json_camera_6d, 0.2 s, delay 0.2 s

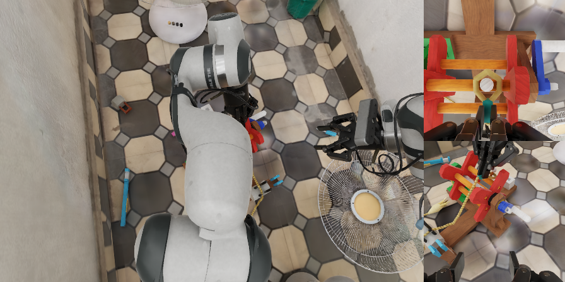R 323 -9 797, -68 3 74, 29 -91 30, 60. L 94 -45 852, 19 68 70, 86 -46 21, 12. Camera 1003, 8 -29 -95
{"right": {"position": [0.323, -0.009, 0.797], "rotation": [-0.677, -0.419, -0.605, 0.291, -0.907, 0.303], "gripper": 0.060}, "left": {"position": [0.094, -0.045, 0.852], "rotation": [-0.467, -0.567, 0.679, 0.863, -0.461, 0.209], "gripper": 0.012}}

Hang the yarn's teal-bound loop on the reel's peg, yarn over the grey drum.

{"right": {"position": [0.323, -0.009, 0.797], "rotation": [-0.677, -0.419, -0.605, 0.291, -0.907, 0.303], "gripper": 0.061}, "left": {"position": [0.093, -0.045, 0.851], "rotation": [-0.467, -0.567, 0.679, 0.863, -0.461, 0.209], "gripper": 0.023}}
